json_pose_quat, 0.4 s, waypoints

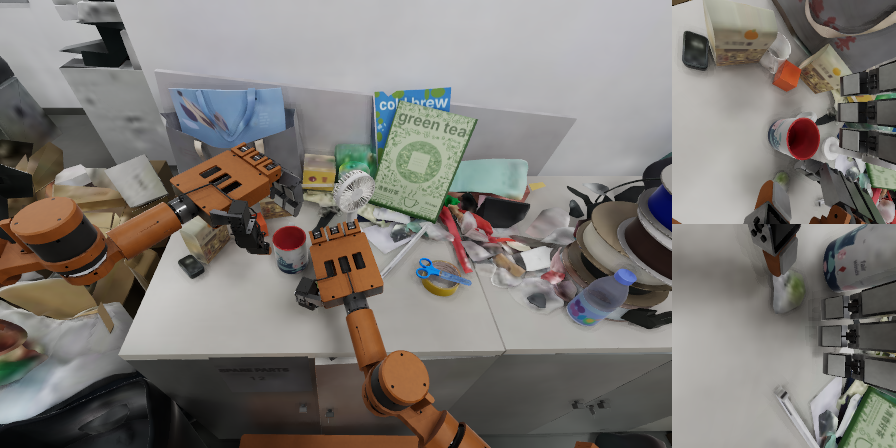R 504 24 29, 2 4 -100, -80 60 1, 61, tips -132 -48 136, -163 -118 132, -138 -146 130, -117 -173 115. L 533 146 171, -11 3 -99, 99 11 -10, 92, tips -133 47 138, -184 152 124, -159 181 123, -132 205 111. Base. Head 0 46. Camera 85 1 664, 69 0 -72, 1 -100 1
{"right": {"position": [0.504, 0.024, 0.029], "rotation": [0.015, -0.449, 0.894, 0.012], "gripper": 0.061, "thumb": [-0.132, -0.048, 0.136], "index": [-0.163, -0.118, 0.132], "middle": [-0.138, -0.146, 0.130], "ring": [-0.117, -0.173, 0.115]}, "left": {"position": [0.533, 0.146, 0.171], "rotation": [0.051, -0.666, -0.744, 0.024], "gripper": 0.092, "thumb": [-0.133, 0.047, 0.138], "index": [-0.184, 0.152, 0.124], "middle": [-0.159, 0.181, 0.123], "ring": [-0.132, 0.205, 0.111]}, "base": [0.000, 0.000, 0.000], "head": [0.000, 0.803]}

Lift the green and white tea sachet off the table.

{"right": {"position": [0.504, 0.025, 0.025], "rotation": [0.013, -0.453, 0.891, 0.009], "middle": [-0.139, -0.147, 0.130]}, "left": {"rotation": [0.050, -0.666, -0.744, 0.025], "index": [-0.185, 0.152, 0.124], "middle": [-0.160, 0.181, 0.123], "ring": [-0.132, 0.206, 0.111]}, "head": [0.000, 0.802]}
